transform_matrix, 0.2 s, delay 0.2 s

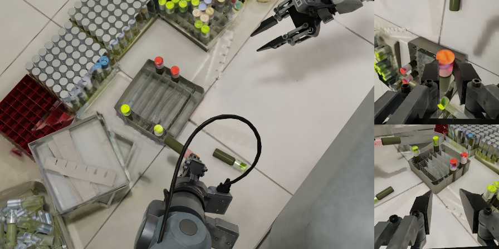R 283 -236 170, 46 72 -52, 85 -53 0, 34. L 244 32 130, 30 -52 -80, -15 80 -58, 15. Camera 131 192 1108, 16 -21 -96, -79 -62 0
right matrix: 0.276 0.845 0.457 0.283 0.439 -0.534 0.723 -0.236 0.855 0.001 -0.519 0.170; gripper: 0.034
left matrix: -0.941 -0.150 0.303 0.244 -0.295 0.802 -0.519 0.032 -0.165 -0.578 -0.799 0.130; gripper: 0.015

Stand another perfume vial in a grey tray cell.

left matrix: -0.835 -0.432 0.342 0.267 -0.551 0.647 -0.527 0.008 0.006 -0.628 -0.778 0.139; gripper: 0.000
